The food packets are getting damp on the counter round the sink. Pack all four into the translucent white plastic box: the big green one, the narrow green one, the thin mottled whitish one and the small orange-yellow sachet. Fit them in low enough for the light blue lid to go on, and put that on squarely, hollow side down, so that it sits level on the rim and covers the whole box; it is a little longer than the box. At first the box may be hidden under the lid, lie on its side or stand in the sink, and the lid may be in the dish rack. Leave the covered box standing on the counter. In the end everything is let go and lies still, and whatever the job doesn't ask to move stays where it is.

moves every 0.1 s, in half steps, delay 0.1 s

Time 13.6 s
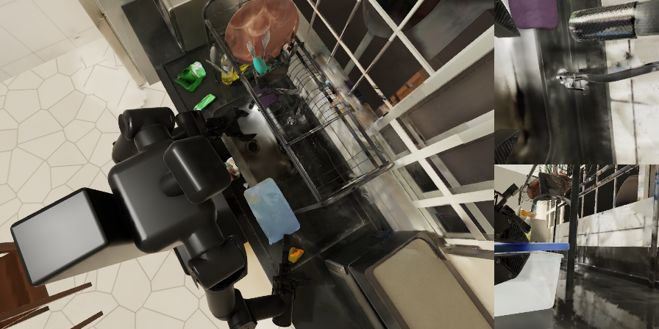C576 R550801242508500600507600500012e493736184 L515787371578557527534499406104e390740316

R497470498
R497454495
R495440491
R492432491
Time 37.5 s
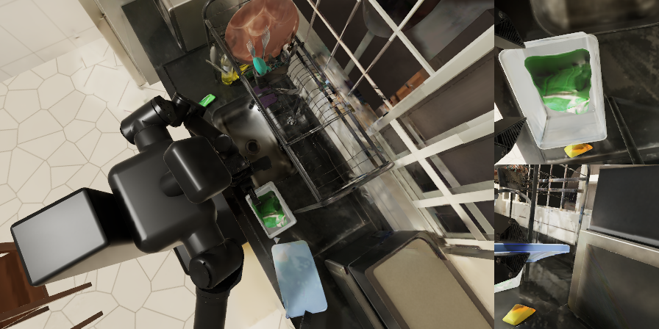C576 R563764173539522590510596472011e486707159 L514793285532587462524454415083e431739367

L475528541512532482500
L475528541514532483500
L476526540514532483500
L476526540512532482500
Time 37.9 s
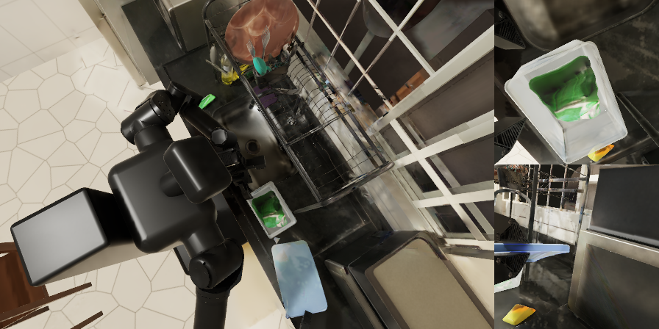C576 R563764173539522590510596472011e486707159 L509798292535585461497459409083e428733375

L474526538512532482500
L472528539514532483500
L473526537512532484500
L473526537511532483500
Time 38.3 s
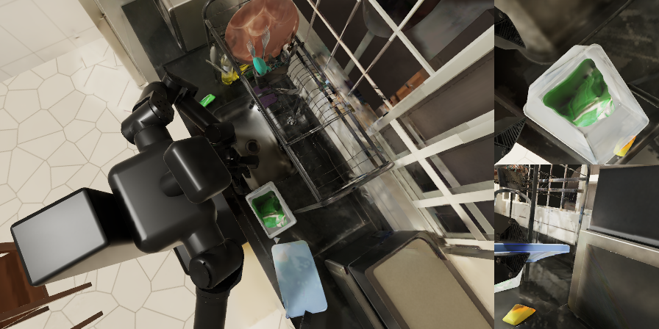C576 R563764173539522590510596472011e486707159 L504803298537583459471468410083e424727381

L474526538512532482500
L472526539511532483500
L471524536511532483500
L473526537514532483500
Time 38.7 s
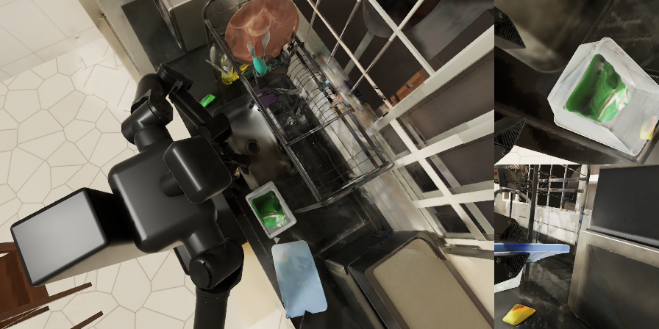C576 R563764173539522590510596472011e486707159 L499808305538581456446481418083e420721386

L481516521507518491500
L485514519506516492500
L487514523506520489500
L483518527507520491500
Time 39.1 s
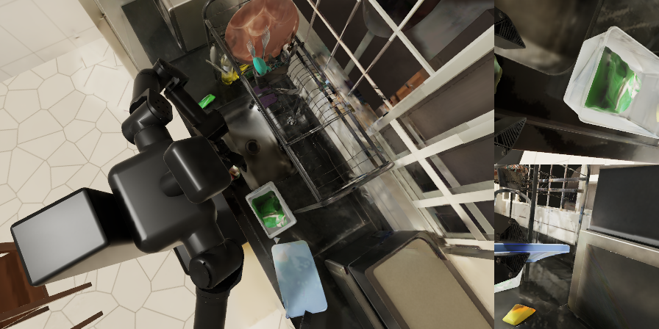C576 R563764173539522590510596472011e486707159 L495811309538581454433489427083e417717388

L491512518505510494500
L493510512504508495500
L493510512504510495500
L492510517504510495500
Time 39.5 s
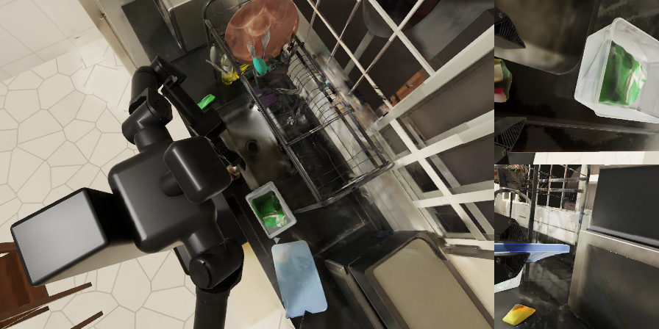C576 R563764173539522590510596472011e486707159 L493813311537580453427494432083e416715389

L495508516503510493500
L493510515505510494500
L490512515504510495500
L495506509502506497500
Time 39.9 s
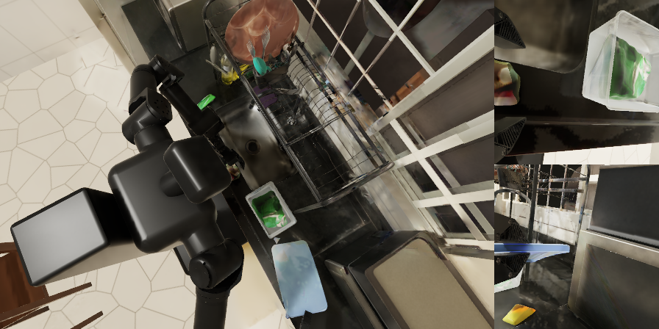C576 R563764173539522590510596472011e486707159 L492814313537580452422499438083e415714390

L498504509
L502502504
hold
hold
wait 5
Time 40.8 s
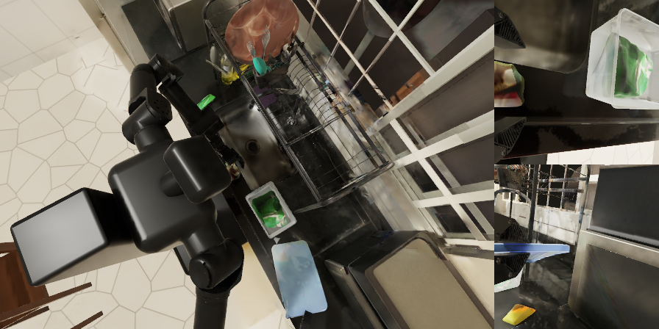C576 R563764173539522590510596472011e486707159 L491815315537580453421500438083e415714390

L501504498498500503500
L501510498495500506500
L506518499488500511500
L507526501486500514500
L509528505488498516505
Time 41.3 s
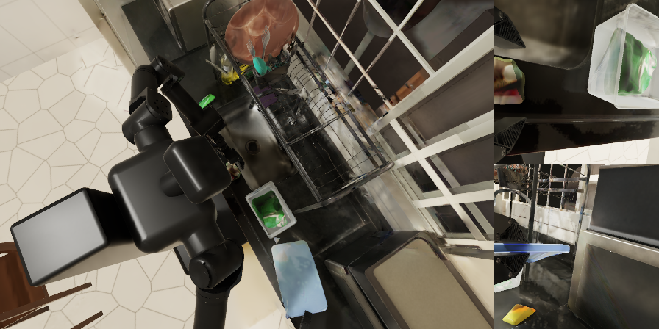C576 R563764173539522590510596472011e486707159 L491819314530579447422489439083e417715389

L509524502489498514505
L510518500491500511505
L507508501495500506500
L507506501496500505500
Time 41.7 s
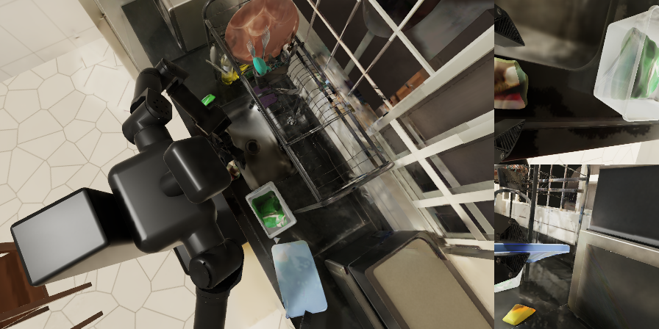C576 R563764173539522590510596472011e486707159 L492823314524578443423479440088e421718388

L506510499494500508500
L506512499493498509500
L508512499492498507500
L506510499493500505500
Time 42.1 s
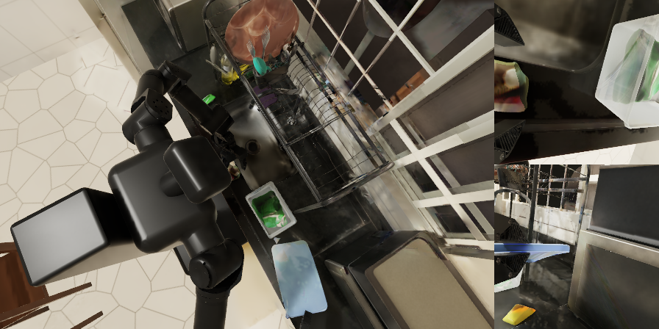C576 R563764173539522590510596472011e486707159 L492825314520577439425472440088e423720387

L504504501
L503498500
L504496498
L501498498
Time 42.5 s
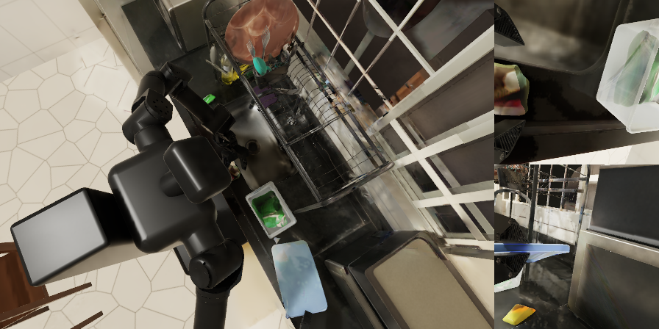C576 R563764173539522590510596472011e486707159 L493826315519576438425471441088e424721387

L501498498
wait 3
L497502498
L495506496
L494510495
L491516495
L491514495
L493516497
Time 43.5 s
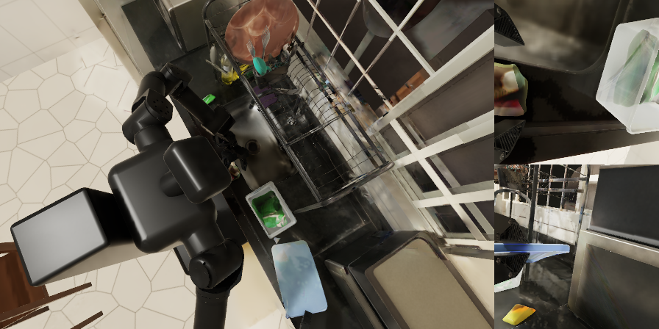C576 R563764173539522590510596472011e486707159 L492828314519576438425471441088e424721386

L496516499
L496516499
L494512498
L494510498
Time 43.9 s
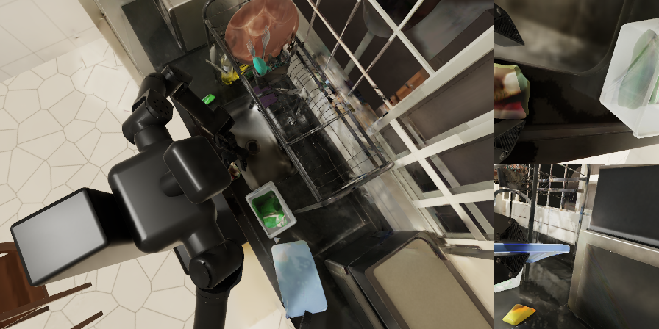C576 R563764173539522590510596472011e486707159 L492830314519576438425471441088e424723385

L494512498
L496512499
L494512498
L500500500
